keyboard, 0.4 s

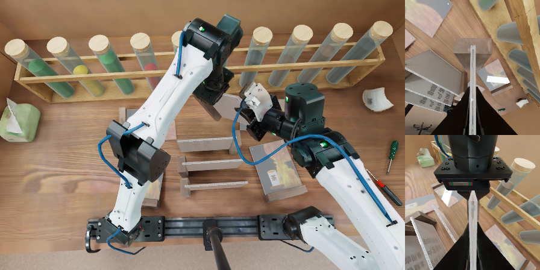R 101 545 247, -62 56 55, 61 -9 78, 6. L 37 582 301, 14 99 2, 62 -10 78, 6. Camera 786, 0 95 31, 100 0 0

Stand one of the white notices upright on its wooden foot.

R> d35 r4 w6 k9 q5 l12 x6 L> d40 f15 s8 k9 q5 l11 x6
